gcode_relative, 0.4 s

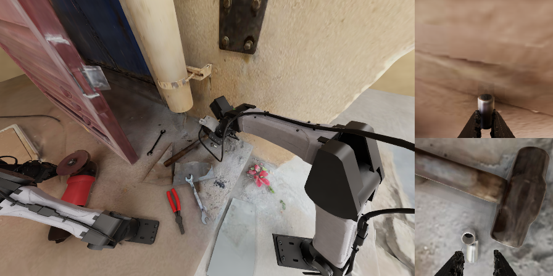R 397 26 375, 27 35 -89, 89 -45 10, 25. L 186 771 319, 37 -10 -93, 34 94 3, 10. Camera 55 1 849, 58 10 -81, 10 -99 -5

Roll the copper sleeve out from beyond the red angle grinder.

T1 G91 G1 X0.5 Y-0.1 Z0.4 A0.0 B-0.4 C-0.3 S25.8
T2 G91 G1 X-1.4 Y1.2 Z-4.8 A-0.9 B-0.3 C2.7 S6.0
